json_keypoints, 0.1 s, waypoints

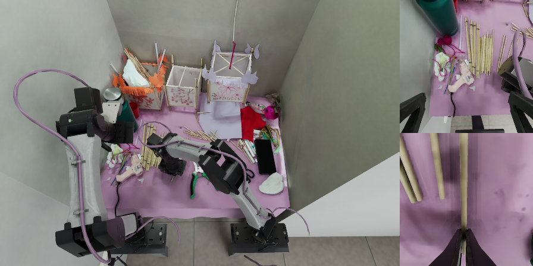R 244 108 22, -6 1 -100, -33 -94 1, 4. L 272 274 307, 45 0 -89, -2 -100 -1, 90. Camera -117 10 932, 53 -2 -85, -1 -100 1
{"right": {"points": [251.3, 106.6, 142.0, 247.9, 119.3, 22.1, 240.1, 96.9, 22.3]}, "left": {"points": [218.0, 273.6, 413.9, 271.5, 219.0, 306.5, 273.3, 328.6, 307.5]}}

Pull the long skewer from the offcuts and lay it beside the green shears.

{"right": {"points": [253.5, 108.0, 136.8, 251.1, 118.9, 16.9, 244.2, 100.2, 17.0]}}
